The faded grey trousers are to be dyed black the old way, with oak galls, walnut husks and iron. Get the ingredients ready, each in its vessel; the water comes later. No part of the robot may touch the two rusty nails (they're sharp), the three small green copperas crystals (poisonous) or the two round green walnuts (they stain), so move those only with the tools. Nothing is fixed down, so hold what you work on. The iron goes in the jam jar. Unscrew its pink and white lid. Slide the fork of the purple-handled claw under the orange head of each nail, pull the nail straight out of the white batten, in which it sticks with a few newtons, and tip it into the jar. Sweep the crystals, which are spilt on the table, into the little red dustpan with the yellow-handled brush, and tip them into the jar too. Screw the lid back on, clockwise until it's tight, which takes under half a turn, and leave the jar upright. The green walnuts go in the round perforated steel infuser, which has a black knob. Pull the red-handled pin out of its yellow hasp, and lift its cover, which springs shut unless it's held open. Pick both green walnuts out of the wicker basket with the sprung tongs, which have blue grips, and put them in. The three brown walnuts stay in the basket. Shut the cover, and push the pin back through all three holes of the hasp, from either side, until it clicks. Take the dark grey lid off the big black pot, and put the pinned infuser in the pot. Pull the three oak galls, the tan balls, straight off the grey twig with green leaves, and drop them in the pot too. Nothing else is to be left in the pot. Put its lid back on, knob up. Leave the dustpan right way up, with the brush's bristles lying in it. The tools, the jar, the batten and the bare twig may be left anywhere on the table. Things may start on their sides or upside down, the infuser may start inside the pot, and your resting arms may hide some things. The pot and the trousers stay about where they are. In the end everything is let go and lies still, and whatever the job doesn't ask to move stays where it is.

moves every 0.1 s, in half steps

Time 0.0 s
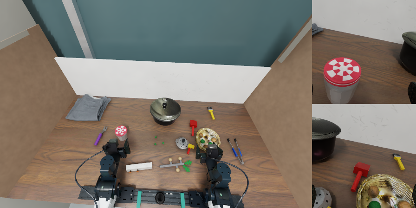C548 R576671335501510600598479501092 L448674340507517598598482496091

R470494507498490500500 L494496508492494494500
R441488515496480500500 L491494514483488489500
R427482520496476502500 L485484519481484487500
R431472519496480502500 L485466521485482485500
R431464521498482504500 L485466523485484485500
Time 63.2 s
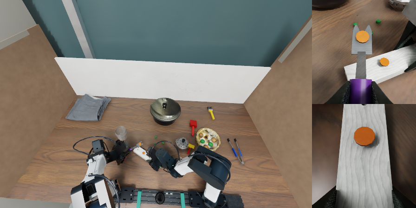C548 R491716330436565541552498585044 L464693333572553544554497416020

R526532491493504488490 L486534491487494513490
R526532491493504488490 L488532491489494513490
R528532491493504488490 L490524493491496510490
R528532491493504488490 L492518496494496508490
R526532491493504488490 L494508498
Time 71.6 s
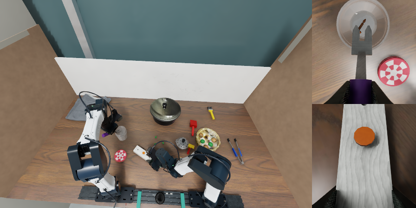C548 R491716330436565541553498585044 L434678356509599507586496449020

R532550490496504490490 L502440494510504494490
R533556488493504488490 L502440498514504493490
R535554486491504486490 L517462489517514485490
R535550486491504484490 L535486472517524475490
R535550486491504484490 L548498456518534469490
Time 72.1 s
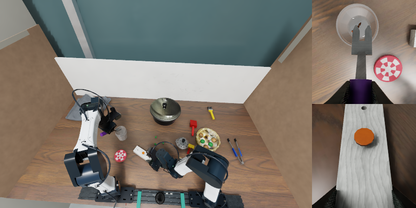C548 R491716330435563542553498585044 L436671353515598513583494445020

R535550486491504484490 L554504449522540467490
R535550486491504484490 L556502449526542465490
R535550486491504484490 L560502449528544463490
R535550486491504484490 L560502449530546462490
R535550486491504484490 L562500451530546462490
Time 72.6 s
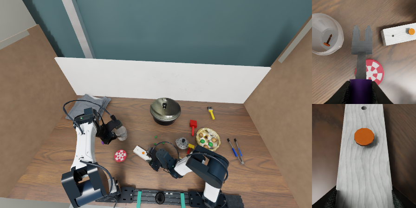C548 R491716330435563542553498585044 L443671342536591520568489427020

R535550486491504484490 L560498451532546462490
R535550486491504484490 L562496453534544460490
R535550486491504484490 L554522457530542466490
R535550486491504484490 L546548462525540473490
R535550486491504484490 L535548472519530479490
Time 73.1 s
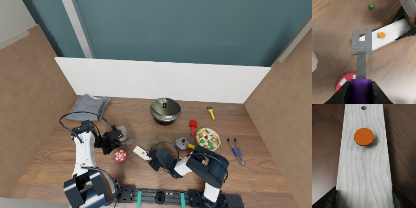C548 R491716330435563542553498585044 L451675332556581520547489413020

R535550486491504484490 L531554480521524479490
R535550486491504484490 L531564482523520477490
R535550486491504484490 L535574478519518473490
R535550486491504484490 L531560480515514475490
R535550486491504484490 L527550485513512479490
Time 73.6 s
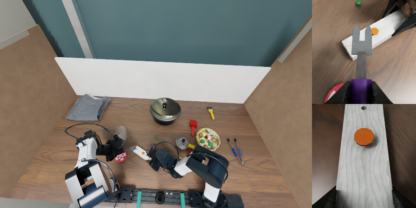C548 R491716330435563542553498585044 L454688329564574520537494407020

R535550486491504484490 L523542487511510483490
R535550486491504484490 L521540487507508486490
R535550486491504484490 L519534487505506488490
R535550486491504484490 L517530487503504488490
R535550486491504484490 L517524487501504488490
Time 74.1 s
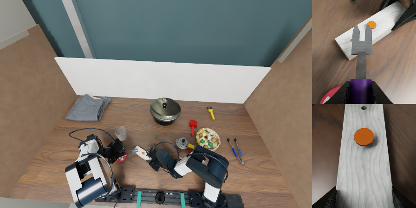C548 R491716330435563542553498585044 L455696328566573519532496405020

R535550486491504484490 L517522487501502488490
R535550486491504484490 L517522489503502488490
R535550486491504484490 L517522487501502488490
R535550486491504484490 L517520487501502488490
R535550486491504484490 L517514487501502488490
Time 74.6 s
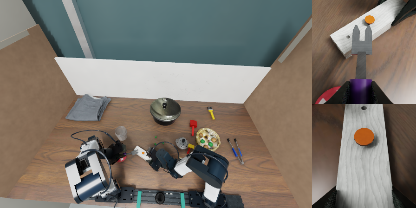C548 R491716330435563542553498585044 L455699328567572518530496405020

R535550486491504484490 L517510489501500488490
R535550486491504484490 L515506489501500488490
R535550486491504484490 L515504489501498488490
R535550486491504484490 L516504491501498488490
R535550486491504484490 L516504491503498488490
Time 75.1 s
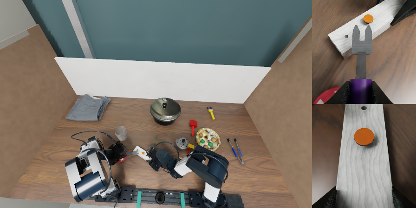C548 R491716330435563542553498585044 L456700327568571518530496405020

R535550486491504484490 L514502493501500490490
R535550486491504484490 L508498498502500494490
R535550486491504484490 L504498500
R535550486491504484490
R535550486491504484490
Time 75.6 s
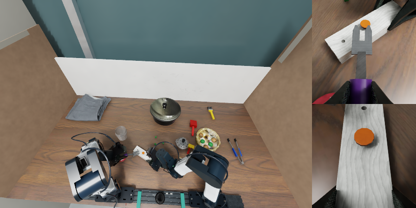C548 R491716330435563542553498585044 L457700327570568519530496405020

R535550486491504484490
R535550486491504484490
R535550486491504484490 L502520500502504498490
R535550486491504484490 L506538498506506494490
R535550486491504484490 L514540493500506492490
R535550486491504484490 L520530493494504494490
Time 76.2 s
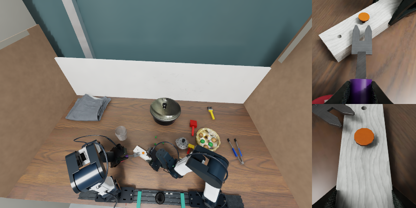C548 R491716330435563542553498585044 L458706327572567519528497404020

R535550486491504484490 L520512501498502498490
R535550486491504484490 L520500503
R535550486491504484490 L526496505
R535550486491504484490 L530494508
R535550486491504484490 L524492505
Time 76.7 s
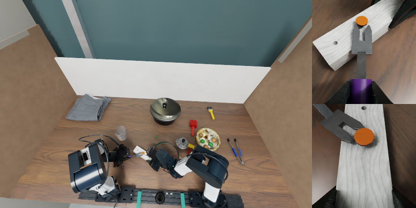C548 R491716330435563542553498585044 L462707327572567518526497404020

R535550486491504484490 L524492503494496496490
R535550486491504484490 L522494505496496496490
R535550486491504484490 L524494507
R535550486491504484490 L520494503
R535550486491504484490 L520494503
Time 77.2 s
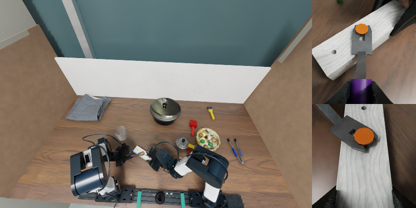C548 R491716330435563542553498585044 L465707328572567518527497404020

R535550486491504484490 L520498503498500498490
R535550486491504484490 L522500503
R535550486491504484490 L516498501
R535550486491504484490 L510498498
R535550486491504484490 L506498498
